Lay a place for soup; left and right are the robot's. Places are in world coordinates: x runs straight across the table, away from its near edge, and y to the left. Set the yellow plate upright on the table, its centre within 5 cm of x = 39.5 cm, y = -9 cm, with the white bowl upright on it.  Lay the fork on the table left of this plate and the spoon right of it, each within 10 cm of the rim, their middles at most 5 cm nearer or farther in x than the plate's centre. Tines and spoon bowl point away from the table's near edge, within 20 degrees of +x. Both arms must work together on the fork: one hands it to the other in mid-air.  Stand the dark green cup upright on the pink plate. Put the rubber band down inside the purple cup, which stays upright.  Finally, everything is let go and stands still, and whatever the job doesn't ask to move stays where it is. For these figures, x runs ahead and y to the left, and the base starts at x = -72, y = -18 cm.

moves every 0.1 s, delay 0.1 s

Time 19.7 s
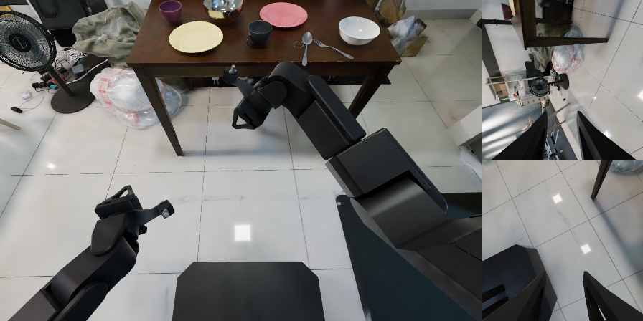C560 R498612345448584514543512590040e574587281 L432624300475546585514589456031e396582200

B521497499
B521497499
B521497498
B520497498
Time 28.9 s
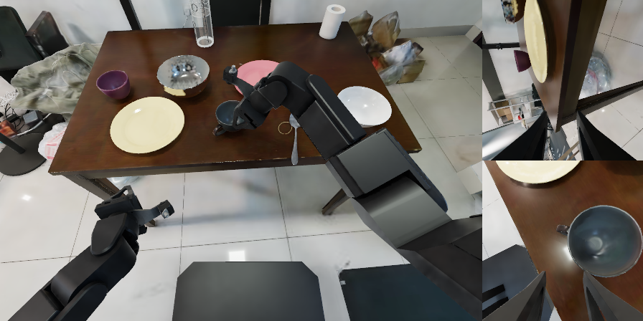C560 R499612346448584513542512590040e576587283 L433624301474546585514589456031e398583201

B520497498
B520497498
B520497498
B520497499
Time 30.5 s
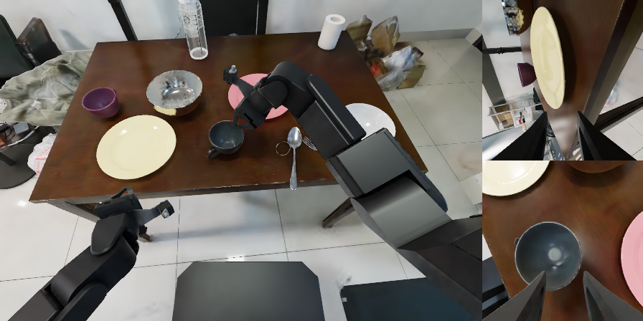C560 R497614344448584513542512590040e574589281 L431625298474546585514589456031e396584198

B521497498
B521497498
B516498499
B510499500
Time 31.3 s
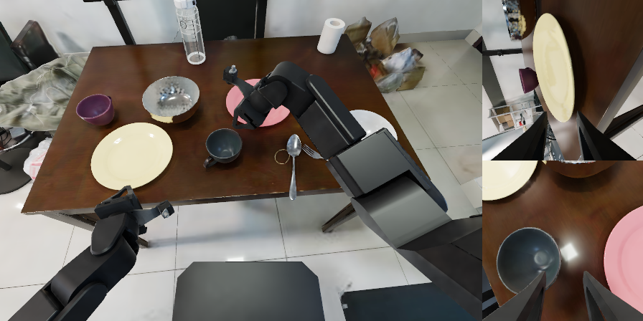C560 R498615346448584513542512590040e574590283 L432627301474546585514589456031e397585201

hold
R498507497499505499500 L497508503500502500500
R495514495498511497500 L494516506500504501500
R490518491499509497500 L488523507498504502500
R482513488499505500500e492507493 L489522509498504502500
R486504493e498500500 L492513508
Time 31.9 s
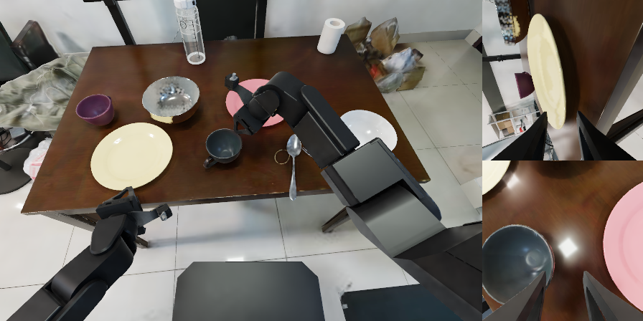C560 R499621347454587517554512583040e573593280 L431631302479546586512589456031e396585201

R490504495 L495509509
R492504499 L498506510
R493507500 L498505512
R495506500 L500504506
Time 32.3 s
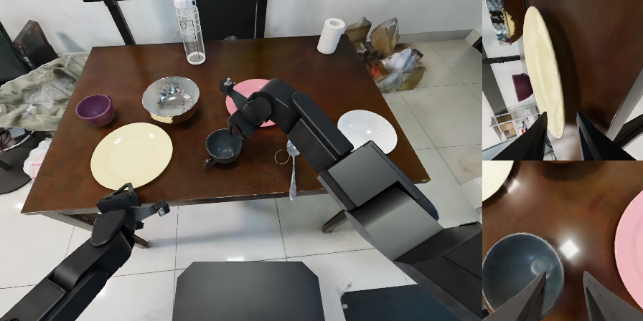C560 R495624345453586519556513582040e572593280 L428634307479545587509589456031e396585205

R495506500 L500505504
R493505500 L501505505
R492506500e498496506 L500504508
R492506500e499495506 L501504508
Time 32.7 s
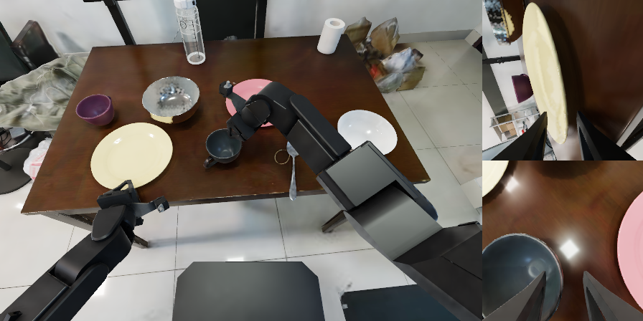C560 R495626346453586519557513581040e572593280 L427635309479545587509589456031e396586206

R495506500 L501505507
R498504501 L502505504
R499503500 L503504502
R498501500 L504504500
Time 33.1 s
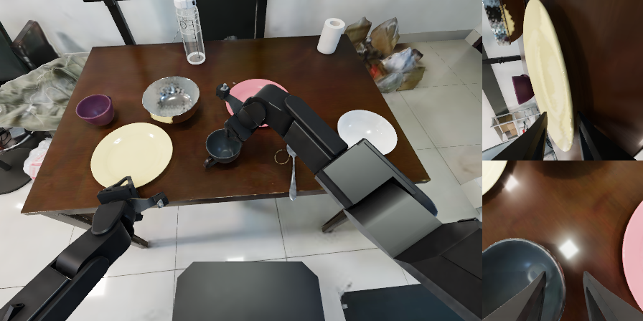C560 R493628346454587519556512582040e571592281 L426635311479545587508589456031e396586208

R498500500 L504503500
R498500500 L504503500
R498500500 L504503500
R498500499 L503503501
R498500499 L502502500
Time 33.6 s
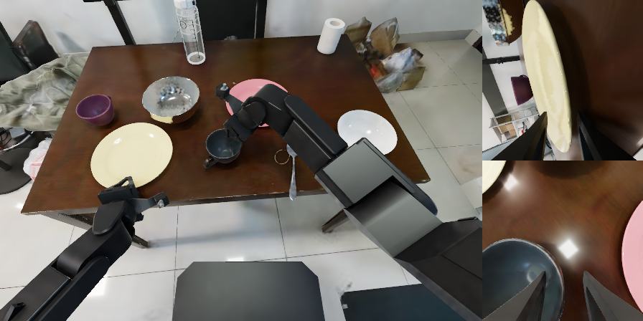C560 R493628346454587519556512582040e571592282 L427635311479546587509589455031e396587208

R498500499
R498500499
hold
hold
hold
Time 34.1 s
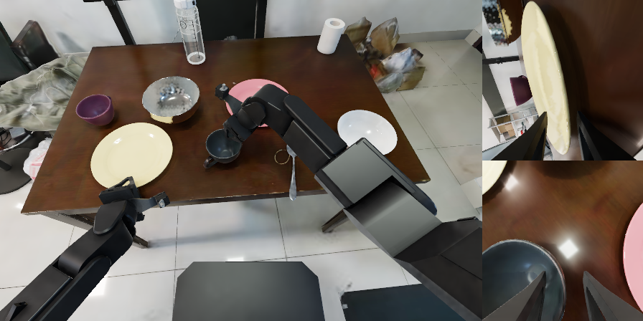C560 R493628346454587519556512582040e571592282 L427636311479546586510589455031e396587208

hold
R500500500500500500460 L501500500500500500468
R500500500500500500460 L501500500500500500468
R500500500500500500475 L500500500500500500482
R500500500500500500493
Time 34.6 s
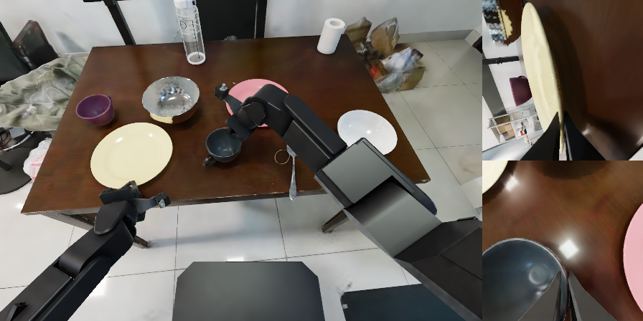C560 R493628346454587519556512582008e571592282 L427636311480546586510589455004e396587208

R500500500500500500493
R500500500500500500493
R500489500 L500494500502500500496
R501477500 L500487500504500501496
R504470507502503501493 L499483500506500502496
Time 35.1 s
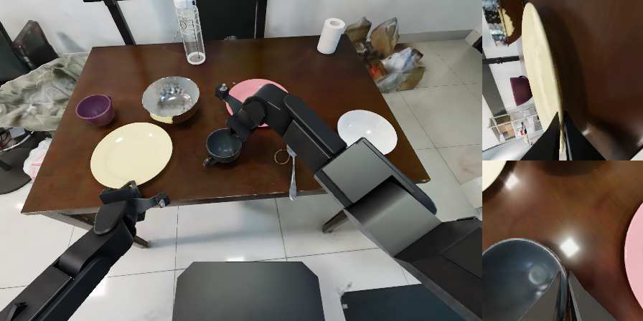C560 R493628345455588516556513582008e571592282 L427635311479545587510589456004e396587208

R507464515504505502493 L500478502508500502496
R514469522504508502493 L501480498507501501496
R518476525503511502493 L501480496508501502496
R522484525502512501493e513490507 L501484493506505502496
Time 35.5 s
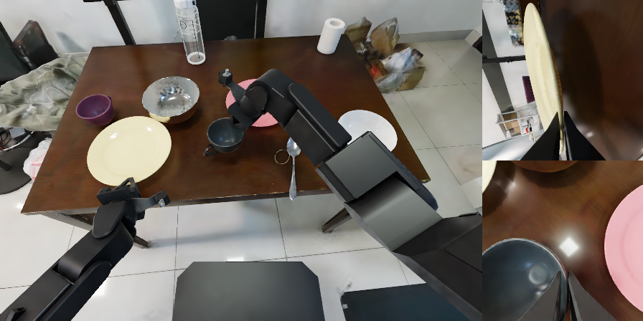C560 R496620349456588520563513577008e571590284 L428630311479538590509592463004e396586207

R523486525503511501493e514489509 L502488491503509501496
R528489526503510499493 L500492489501510502496
R528494525501511499493 L502494488501510502496
R526497525501512499493 L507496490502509501496
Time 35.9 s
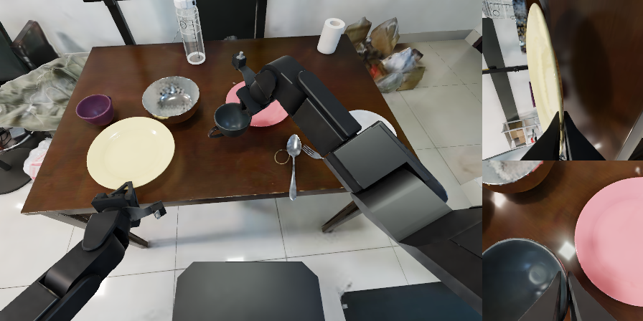C560 R502615358458587528573514567008e574587286 L430629307489536593505593464004e393582204

R529496529501513499493 L511497491502510501496
R528497528501513499493 L513498495501510501496
R528498529501514499493 L511499497500509502496
R526500528500514500493 L512498500501510502496
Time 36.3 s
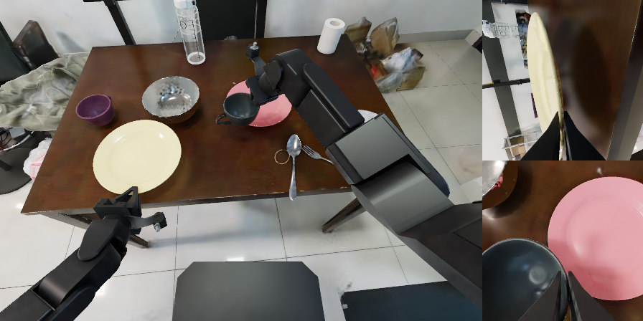C560 R510615367464587534583513555008e574585288 L434629304501536593501593464004e390580203

R525501528500515500493e501490509 L512498501501511502496
R521501527501515500493 L511498502501510502496
R518501526501513499493 L510496507502510502496
R510501515500507499493 L506495506502506501496
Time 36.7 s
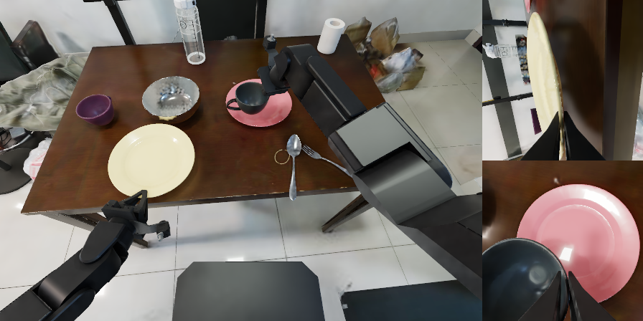C560 R518617377472587541592513537008e574582291 L441630303514537592496593463004e389578205

R509502514500507500493 L504496506502505502496
R513501517501509500493 L506497505502506502496
R514501517500509500493 L506496506502506502496
R509498512500505500493 L502496505502504502496
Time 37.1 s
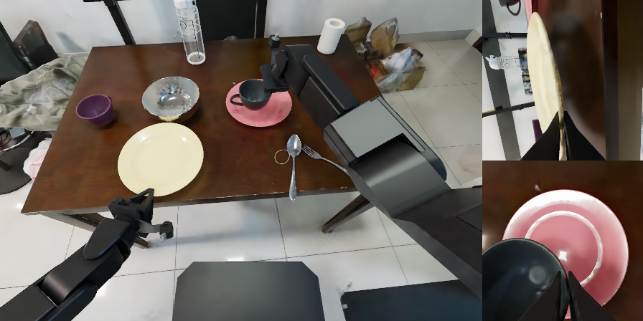C560 R521619382476587543595512527008e572581293 L444631304521536591494593464004e389579207

R507498510501504500493 L501496504502503502496
R508498510501505500493 L502496504502503501496
R508499510501505500493 L503495505502504501496
R507497510501505500493 L502495505502503502496
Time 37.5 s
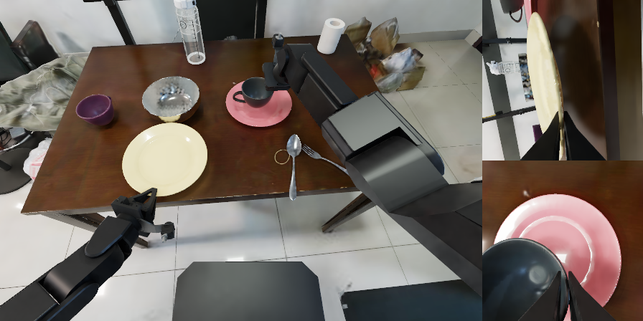C560 R523620385479587544597512522008e570579295 L446631304524536590492593464004e388579208

R507497509501504500493 L501495505502503502496
R506497510501504501493 L501496504502503501496
R507498509501504501493 L501496505502503501496
R505497507 L499496504502502502496
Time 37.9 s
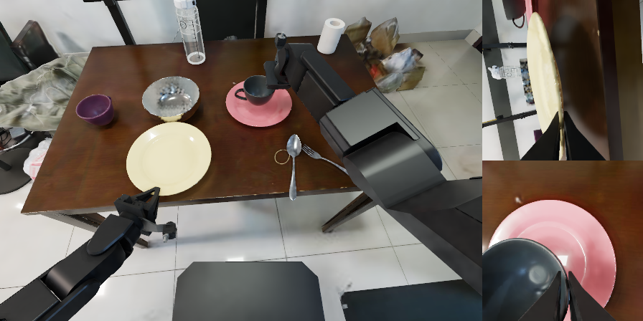C560 R525621388481587545598512517008e569578296 L448631305527536589491593465004e388579209

R503496504 L498495504
R502495503 L498495503
R502494504 L498495503
R502494504 L498495503
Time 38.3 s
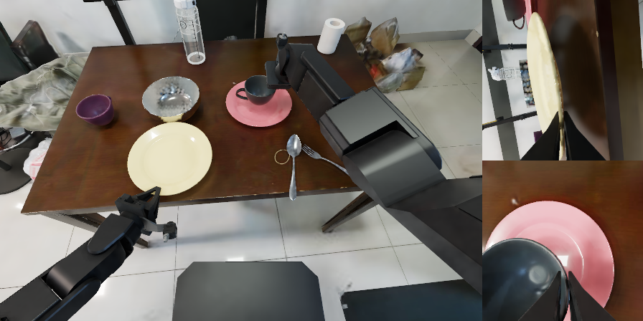C560 R526622388482587545598512516008e569578296 L448631305528536589491593465004e388579210

R502494504 L498495503
R501495503 L498496503
R501498501 L500496502
L500497502
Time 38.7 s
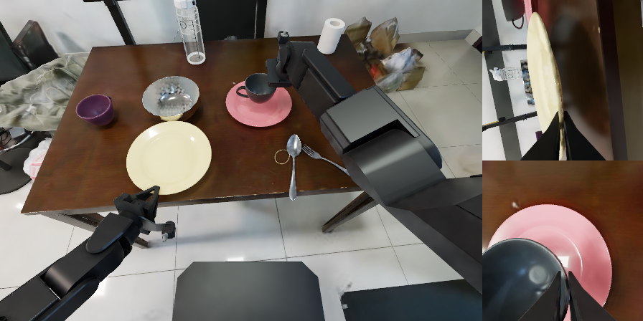C560 R526620389481587546598513515008e569577296 L447631305528536589489593466004e388579210

L500498501
L500498501
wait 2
R500506500 L500504500
R500510500 L500509500
R500513499 L500515499
R500511498 L500514498
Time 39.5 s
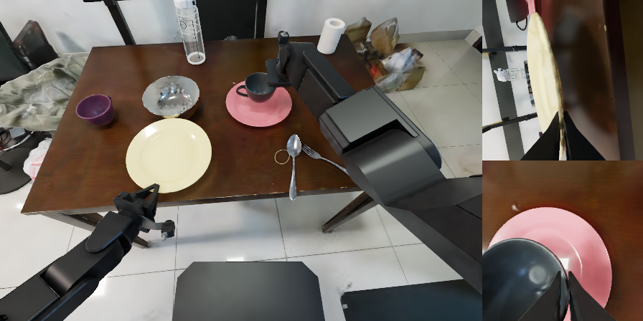C560 R526621390481586548598513515008e569577296 L447630306528534590489594468004e388579211

R501510498 L502512498
R500509499 L502511498
R500511498 L502513498
R499511498 L502515497
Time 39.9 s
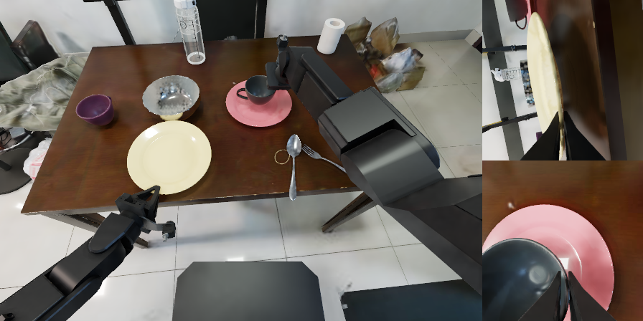C560 R526624390482586548598513515008e568578297 L447633306528534590488594468004e389580211

R499510498 L502514498
R500508498 L502510498
R500505498 L502507498
R500503498 L503505498
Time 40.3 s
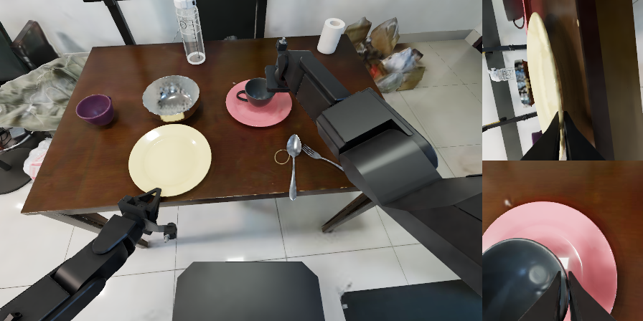C560 R526626390482586547598512515008e568578297 L446636306528535590488594467004e390581211

R500503499 L502505498
R499503499 L503505498
R500503499 L502504498
R500502499 L501503499
hold
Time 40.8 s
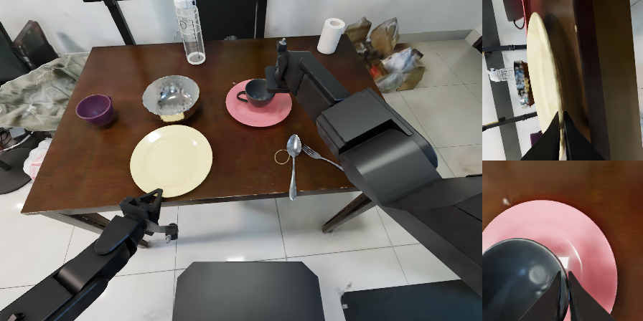C560 R526626390482586547598512515008e568578297 L447637306528535590489594467004e391582211

hold
hold
hold
R500501499499500500525 L500500500500500500515
R500501499499500500525 L500500500500500500515
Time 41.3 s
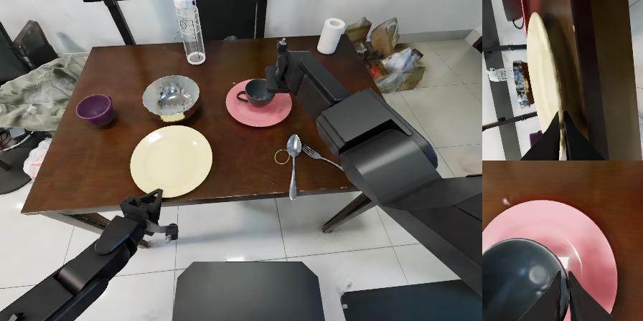C560 R526626390482586547598512515010e568578297 L447637306528535589489594467005e391582211

R500500500500500500520 L500500500500500500513
hold
hold
hold
